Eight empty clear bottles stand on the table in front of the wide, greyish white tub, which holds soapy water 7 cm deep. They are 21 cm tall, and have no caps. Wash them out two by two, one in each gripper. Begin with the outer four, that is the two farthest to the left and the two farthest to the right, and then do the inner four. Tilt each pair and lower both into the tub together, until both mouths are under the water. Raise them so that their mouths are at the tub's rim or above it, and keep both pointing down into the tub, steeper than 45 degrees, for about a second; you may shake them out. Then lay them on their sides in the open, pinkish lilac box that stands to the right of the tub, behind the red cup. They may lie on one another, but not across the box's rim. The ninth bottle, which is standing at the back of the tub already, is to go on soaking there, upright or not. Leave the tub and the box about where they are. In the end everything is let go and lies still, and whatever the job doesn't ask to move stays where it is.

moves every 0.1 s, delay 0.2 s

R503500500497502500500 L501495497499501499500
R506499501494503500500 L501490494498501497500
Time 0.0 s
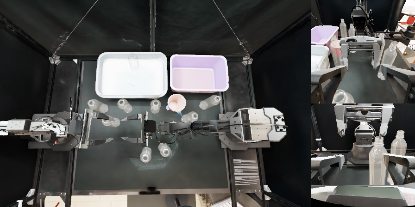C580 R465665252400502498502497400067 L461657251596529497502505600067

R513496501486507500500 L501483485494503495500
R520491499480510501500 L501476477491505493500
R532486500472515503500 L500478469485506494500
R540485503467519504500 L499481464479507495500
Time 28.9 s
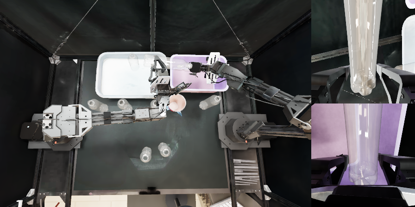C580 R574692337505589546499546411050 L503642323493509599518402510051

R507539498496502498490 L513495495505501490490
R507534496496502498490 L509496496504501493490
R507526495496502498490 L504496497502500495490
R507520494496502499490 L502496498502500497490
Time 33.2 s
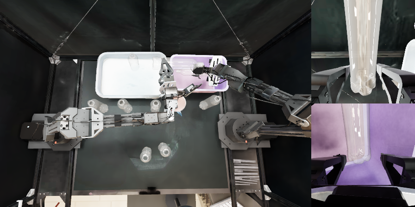C580 R581696334507592539489540409059 L510641321495501600501400501050

R486447484479532516500
R480441484481522513500
R474433481486502507500
R471428480490488503500
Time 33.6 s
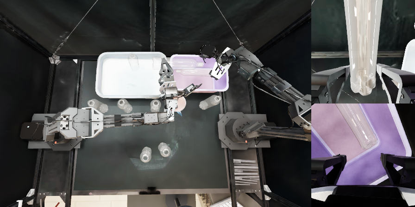C580 R581683329503599515449515415059 L510641321495501600501400501050

R464426479496473499500
R458426478501465496500
R449439484505464496500
R443451489506466496500
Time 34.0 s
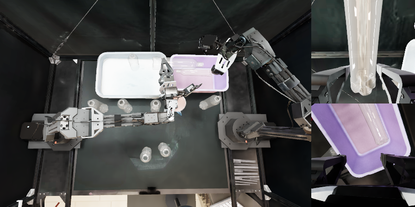C580 R570657321499600501459501409059 L510641321495501600501400501050

R442472497506476499500
R443488500504484500500
R453500503503491500500
R462505503502496500500
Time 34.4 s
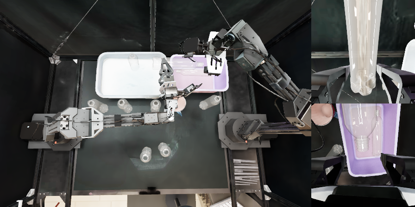C580 R554643317502600506491507401059 L510641321495501600501400501050

R467507503
R469507503
R474505502
R479503501
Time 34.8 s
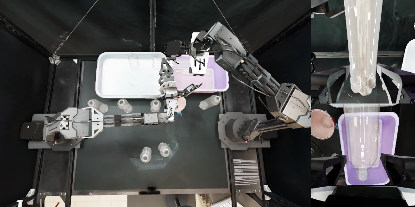C580 R540644318502600508497508400059 L510641321495501600501400501050

R487500500
R492498501
R495497500
R495497500
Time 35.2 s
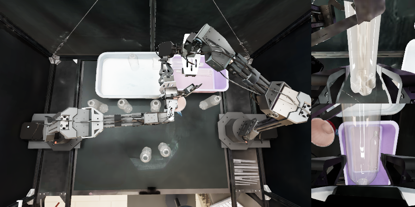C580 R534647318502600508497508400059 L510641321495501600501400501050

R495497500
R496496500
R497497500
R498499500
R498499500
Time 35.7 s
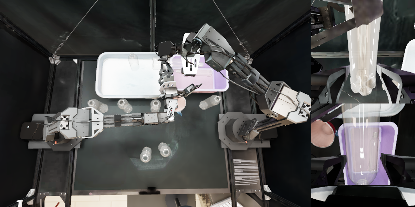C580 R533646318502600509498509400059 L510641321495501600501400501050

hold
hold
hold
R500500500499500500466
